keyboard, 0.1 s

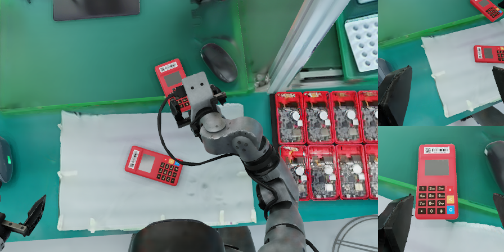R 6 847 266, -28 68 67, 93 1 38, 80. L -293 702 42, 25 61 75, 96 -5 -28, 80. Camera 939, 0 97 23, 100 0 0

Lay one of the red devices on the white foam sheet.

R> a3 f1 w1
